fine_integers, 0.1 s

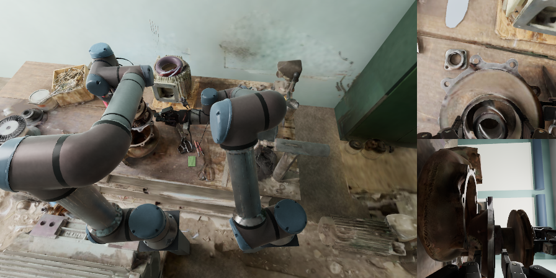R 509 280 135, 7 100 -4, 3 4 100, 28. L 516 388 204, -4 -5 -100, -1 -100 5, 72. Camera -160 26 1009, 52 0 -85, -3 -100 -2
50941,27975,13481,1166,22420,21560,2824,51639,38797,20352,30878,-136,-665,7231

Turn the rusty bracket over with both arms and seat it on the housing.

51052,28498,13574,1157,22412,21555,2844,51645,38799,20351,30867,-132,-663,3178
